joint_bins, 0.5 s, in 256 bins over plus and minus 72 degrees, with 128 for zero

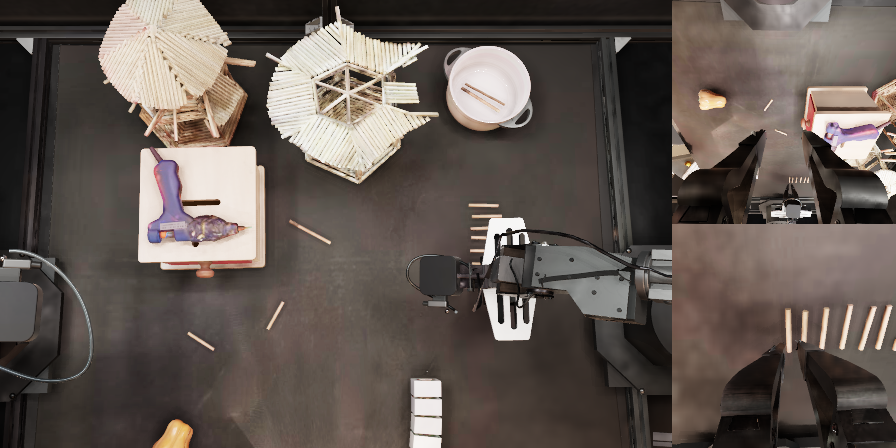R joints -10 -5 48 -2 48 -9, 48 -229 33, 0 -3 -100, 100 0 0, 7. L joints 0 -48 36 4 89 0, 12 316 246, 1 -26 -97, 100 2 1, 32. Camera -2 -3 871, 16 -1 -99, -1 -100 1

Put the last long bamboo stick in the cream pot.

132 140 108 129 132 139 112 128 128 128 128 128 128 140
